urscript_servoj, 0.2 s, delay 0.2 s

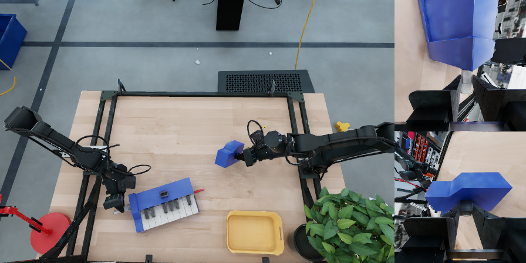R joints -3 60 21 3 -1 61, 16 -152 109, 4 81 -58, 45 -53 -72, 22. L joints -24 56 9 -3 35 -55, -180 308 50, -73 -24 -63, -60 -20 77, 20. Camera -293 -2 1013, 42 2 -91, 1 -100 -2
servoj([-0.0585, 1.0500, 0.3722, 0.0527, -0.0113, 1.0690]) # right
rq_move(185) # right
servoj([-0.4175, 0.9792, 0.1533, -0.0458, 0.6096, -0.9676]) # left
rq_move(192) # left

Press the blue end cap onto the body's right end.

servoj([-0.0140, 1.1092, 0.3720, 0.1332, -0.0193, 0.8997]) # right
rq_move(221) # right
rq_move(233) # left
